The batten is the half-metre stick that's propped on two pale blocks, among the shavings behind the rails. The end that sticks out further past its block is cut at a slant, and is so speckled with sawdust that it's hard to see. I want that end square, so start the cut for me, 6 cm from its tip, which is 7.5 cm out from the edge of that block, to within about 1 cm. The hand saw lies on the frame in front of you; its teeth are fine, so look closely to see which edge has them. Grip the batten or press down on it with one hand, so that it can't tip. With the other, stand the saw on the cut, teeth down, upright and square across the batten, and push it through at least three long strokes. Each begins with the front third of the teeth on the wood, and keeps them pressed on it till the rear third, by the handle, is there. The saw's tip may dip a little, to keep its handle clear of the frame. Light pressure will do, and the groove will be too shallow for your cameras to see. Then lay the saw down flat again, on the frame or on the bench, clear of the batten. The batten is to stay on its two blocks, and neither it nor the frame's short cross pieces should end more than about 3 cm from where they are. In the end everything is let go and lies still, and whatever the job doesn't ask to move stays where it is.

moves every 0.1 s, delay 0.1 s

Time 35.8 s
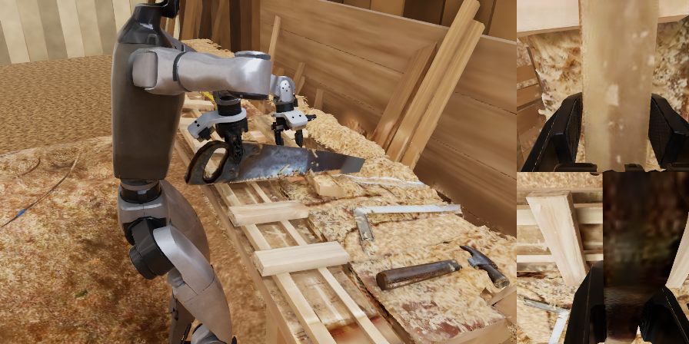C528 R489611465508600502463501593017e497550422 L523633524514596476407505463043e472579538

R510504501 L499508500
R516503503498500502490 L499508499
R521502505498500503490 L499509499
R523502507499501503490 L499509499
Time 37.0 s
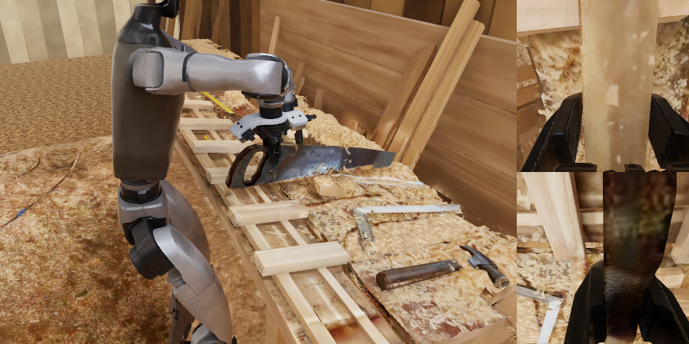C528 R510615472502600499462502593017e502552431 L523633524514596476407505463044e472579538

R525499509500502503490 L499508500
R525499509500502503490 L499508499
R525499509500502503490 L499508499
R524499508500502503490 L499508499
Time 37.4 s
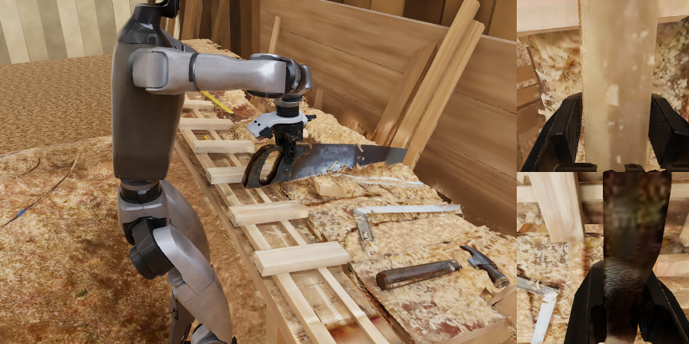C528 R518616475499600497462503592017e504554438 L523633524515596476407505463044e472579538

R521499506500502503490 L499508499
R518499504500502502490 L499508500
R512499501 L499508500
R510500500 L499508500
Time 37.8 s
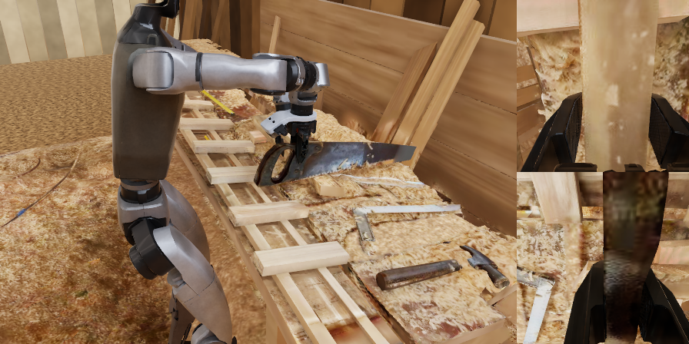C528 R524616478496600497461501592017e504556447 L523633524515596475407505463044e472579538

R509500501500502501490 L499508500
R510500502 L499508499
R510500501 L499508500
R509500500 L499508500
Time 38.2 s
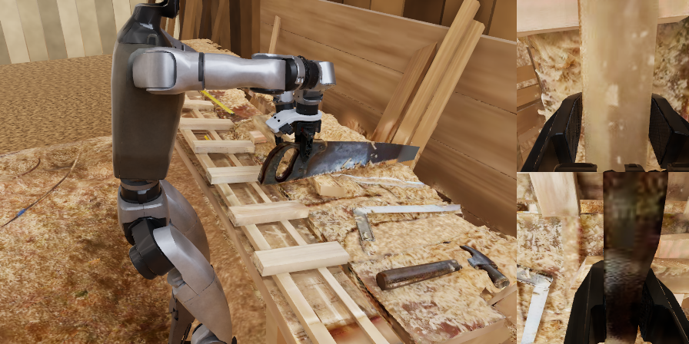C528 R526616479494600497461500592017e504557452 L523633524515596475407505463044e472579538

R510501500 L499508499
R510501500499502500490 L500507500
R508500499e494503521 L500507500
R506500496 L499507499
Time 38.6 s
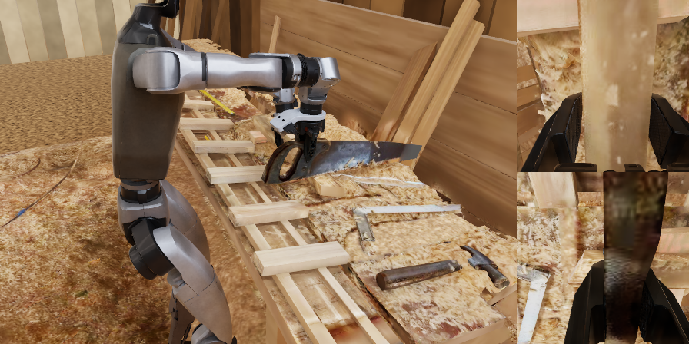C528 R528616479494600496461501592017e503558458 L523633524515596475407505463044e472579538

R500500500500500500490 L500507500
R500500500500500500490 L500507499
R499500500 L499507500
L499507500
